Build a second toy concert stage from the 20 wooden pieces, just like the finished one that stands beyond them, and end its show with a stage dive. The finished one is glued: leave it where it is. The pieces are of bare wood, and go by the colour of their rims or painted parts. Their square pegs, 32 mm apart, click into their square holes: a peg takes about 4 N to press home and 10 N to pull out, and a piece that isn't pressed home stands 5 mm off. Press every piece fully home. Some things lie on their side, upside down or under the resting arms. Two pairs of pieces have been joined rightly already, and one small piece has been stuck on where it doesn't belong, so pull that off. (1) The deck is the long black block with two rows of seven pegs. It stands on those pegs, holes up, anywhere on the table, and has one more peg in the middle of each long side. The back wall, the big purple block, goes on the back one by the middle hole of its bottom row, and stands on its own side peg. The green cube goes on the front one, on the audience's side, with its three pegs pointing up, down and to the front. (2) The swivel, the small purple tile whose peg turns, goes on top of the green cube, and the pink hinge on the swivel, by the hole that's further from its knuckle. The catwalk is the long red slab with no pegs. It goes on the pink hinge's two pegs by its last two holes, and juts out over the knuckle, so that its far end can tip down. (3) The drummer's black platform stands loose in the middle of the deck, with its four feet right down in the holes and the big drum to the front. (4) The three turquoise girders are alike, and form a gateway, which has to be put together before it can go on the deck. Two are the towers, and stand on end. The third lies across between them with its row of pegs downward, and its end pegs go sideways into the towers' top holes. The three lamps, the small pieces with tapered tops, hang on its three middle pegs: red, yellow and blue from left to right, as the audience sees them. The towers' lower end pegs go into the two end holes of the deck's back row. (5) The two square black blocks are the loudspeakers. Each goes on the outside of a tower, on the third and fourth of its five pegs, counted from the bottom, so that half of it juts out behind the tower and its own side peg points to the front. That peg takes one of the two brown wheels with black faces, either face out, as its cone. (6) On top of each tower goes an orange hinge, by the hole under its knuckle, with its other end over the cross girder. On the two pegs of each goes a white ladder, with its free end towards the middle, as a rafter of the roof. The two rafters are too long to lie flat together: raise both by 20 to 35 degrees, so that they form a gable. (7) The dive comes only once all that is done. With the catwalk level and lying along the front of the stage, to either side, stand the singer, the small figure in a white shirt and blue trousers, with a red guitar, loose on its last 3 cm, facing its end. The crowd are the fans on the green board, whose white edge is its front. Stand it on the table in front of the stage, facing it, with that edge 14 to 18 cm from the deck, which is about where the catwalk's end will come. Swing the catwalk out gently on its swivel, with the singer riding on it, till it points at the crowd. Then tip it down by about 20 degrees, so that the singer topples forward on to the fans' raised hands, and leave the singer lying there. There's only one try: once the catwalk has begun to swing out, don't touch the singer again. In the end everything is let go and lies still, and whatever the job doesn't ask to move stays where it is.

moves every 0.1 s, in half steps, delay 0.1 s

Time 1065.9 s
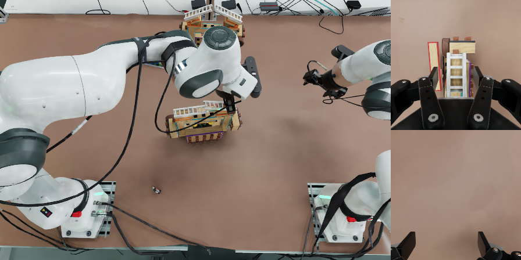C571 R613713369495596526586518451088e711634280 L524692343519598503513500401055e407598288

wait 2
L502514500
L504530500
L508542502
L512548502
L514546504
